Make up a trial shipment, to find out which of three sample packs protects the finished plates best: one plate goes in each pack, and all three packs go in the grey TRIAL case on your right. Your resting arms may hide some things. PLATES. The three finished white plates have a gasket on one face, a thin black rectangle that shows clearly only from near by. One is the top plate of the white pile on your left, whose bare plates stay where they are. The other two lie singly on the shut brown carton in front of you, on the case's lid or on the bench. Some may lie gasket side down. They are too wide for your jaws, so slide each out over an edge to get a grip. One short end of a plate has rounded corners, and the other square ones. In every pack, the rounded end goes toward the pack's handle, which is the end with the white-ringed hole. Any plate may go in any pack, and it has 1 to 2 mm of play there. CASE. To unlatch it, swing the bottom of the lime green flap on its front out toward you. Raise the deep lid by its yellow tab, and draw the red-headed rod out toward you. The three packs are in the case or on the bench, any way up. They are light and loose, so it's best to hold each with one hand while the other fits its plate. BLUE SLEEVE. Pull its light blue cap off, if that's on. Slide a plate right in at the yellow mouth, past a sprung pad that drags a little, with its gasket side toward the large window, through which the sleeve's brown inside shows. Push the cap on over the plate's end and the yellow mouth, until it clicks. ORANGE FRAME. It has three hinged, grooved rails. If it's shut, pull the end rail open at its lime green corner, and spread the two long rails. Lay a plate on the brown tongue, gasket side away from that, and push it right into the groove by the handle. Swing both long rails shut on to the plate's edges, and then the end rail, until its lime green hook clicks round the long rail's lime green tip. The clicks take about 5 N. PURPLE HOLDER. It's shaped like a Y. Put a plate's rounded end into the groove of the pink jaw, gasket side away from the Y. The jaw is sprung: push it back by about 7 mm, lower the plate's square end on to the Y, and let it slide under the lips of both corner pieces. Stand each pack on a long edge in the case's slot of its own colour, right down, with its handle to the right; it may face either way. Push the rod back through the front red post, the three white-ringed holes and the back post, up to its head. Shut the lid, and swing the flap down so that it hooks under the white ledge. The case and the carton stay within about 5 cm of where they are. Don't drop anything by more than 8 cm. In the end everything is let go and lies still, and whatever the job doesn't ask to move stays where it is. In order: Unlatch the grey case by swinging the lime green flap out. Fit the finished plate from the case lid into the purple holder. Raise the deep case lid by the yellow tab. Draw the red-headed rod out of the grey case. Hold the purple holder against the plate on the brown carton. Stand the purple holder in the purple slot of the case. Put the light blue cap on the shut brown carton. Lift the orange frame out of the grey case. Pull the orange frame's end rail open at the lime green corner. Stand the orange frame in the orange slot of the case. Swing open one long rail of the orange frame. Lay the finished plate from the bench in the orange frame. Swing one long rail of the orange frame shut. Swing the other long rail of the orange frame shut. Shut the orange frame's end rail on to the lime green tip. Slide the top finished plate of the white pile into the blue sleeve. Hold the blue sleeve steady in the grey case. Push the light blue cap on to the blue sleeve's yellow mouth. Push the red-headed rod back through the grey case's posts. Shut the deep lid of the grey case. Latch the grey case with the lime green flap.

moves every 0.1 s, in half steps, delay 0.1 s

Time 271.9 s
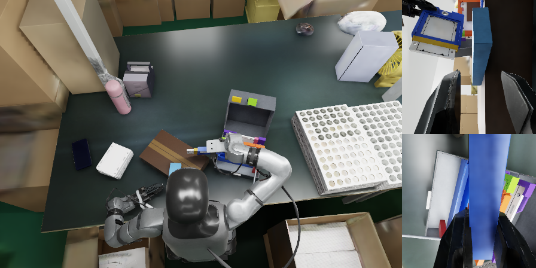C561 R521732358494596528497472596017e556679319 L452759328587498550501600501038e418731274

L498506492
L498506492
L498506492
L498502496
hold
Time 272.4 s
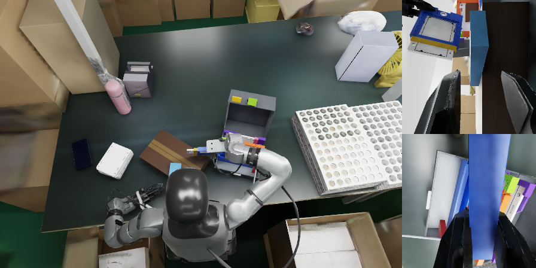C561 R521732358494596528497472596017e556679319 L452760327587499550501600499038e418731274

hold
hold
hold
L518500509
L531500517
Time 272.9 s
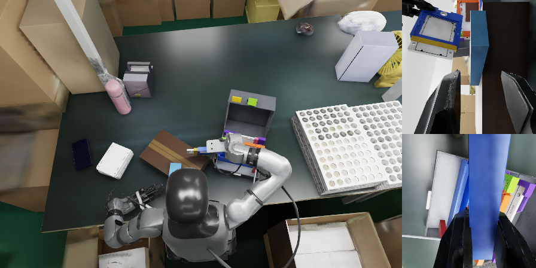C561 R521732358494596528497472596017e556679319 L452760327587499550501600499038e418731273

L539498520
L527496515
L523496513
L521496513
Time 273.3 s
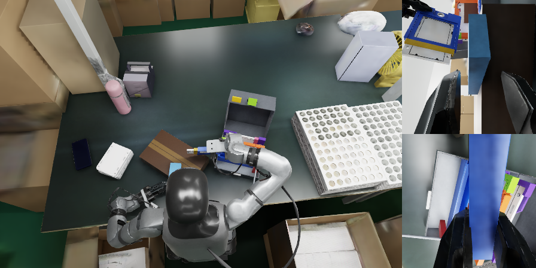C561 R521732358494596528497472596017e556679319 L457760329587500550501600498038e420733274

L521496513
L519496513
L516496509
L516496509
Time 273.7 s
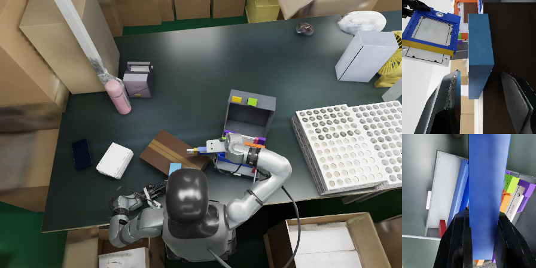C561 R521732358494596528497472596017e556679319 L460760331587500550501600498038e421734274

L518496509
L518496509
L514496505
L512496505
